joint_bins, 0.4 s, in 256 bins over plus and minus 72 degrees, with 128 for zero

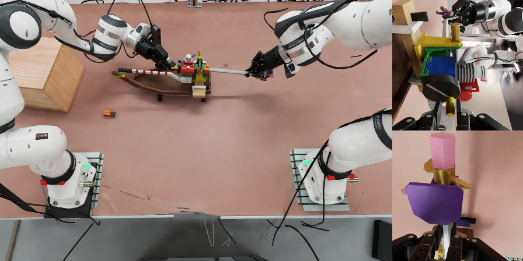R joints 6 1 20 -147 76 147 51, 404 -234 139, 4 63 -78, -100 4 -3, 17. L joints 10 47 -33 -104 -56 98 45, 409 99 189, -60 -80 -8, 1 -11 99, 25. Camera -225 8 1027, 37 -1 -93, -2 -100 0

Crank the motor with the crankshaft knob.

128 128 128 128 128 128 128 1 128 128 128 128 128 128 128 45
